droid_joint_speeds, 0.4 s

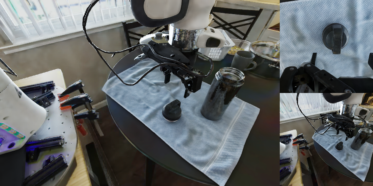R joints -1 21 -14 -136 14 156 -32, 487 -145 156, 0 0 -100, -10 100 0, 88. Camera 215 -395 483, 33 64 -69, 87 -49 -4

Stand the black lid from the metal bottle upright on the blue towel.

done
